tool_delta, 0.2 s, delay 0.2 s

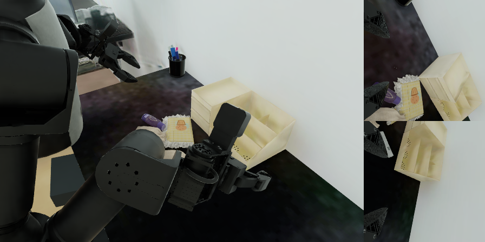R 153 472 410, 56 56 61, 74 0 -67, 92. L -174 532 929, 75 65 9, 0 14 -99, 82. Camera 716, 0 64 77, 100 0 0

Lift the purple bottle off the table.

L473545541486490531487
